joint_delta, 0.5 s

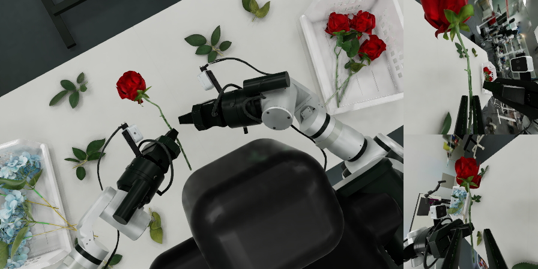R joints -17 -32 15 -120 -64 54 -60, 327 -34 265, 36 80 -49, 12 -56 -82, 35. L joints -26 53 -47 -123 19 22 6, 312 23 238, 50 -73 -46, -11 -58 81, 6. Camera 143 25 1175, 14 -8 -99, -46 -89 0

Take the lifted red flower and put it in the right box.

R479520518522517493499501 L491512492509514476501494
